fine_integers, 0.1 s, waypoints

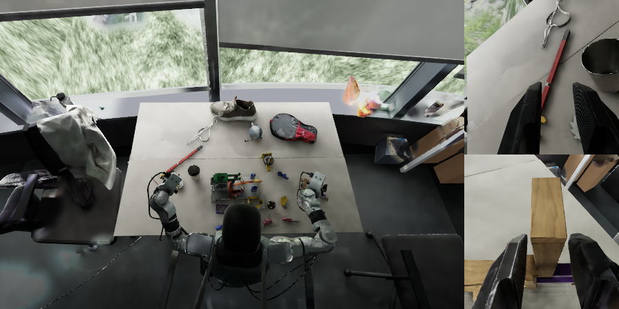R 330 -378 105, 61 -64 -47, -55 -77 33, 33. L 303 300 153, 89 -14 -43, -36 -81 -47, 24. Camera -92 37 1154, 46 1 -89, 7 -100 2
32965,-37761,10537,22398,-4826,11377,3257,30286,29978,15339,-23453,8611,-15378,2370

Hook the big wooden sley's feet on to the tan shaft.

33097,-37556,10649,22349,-4679,11511,3324,30256,29964,15326,-23363,8770,-15374,2397
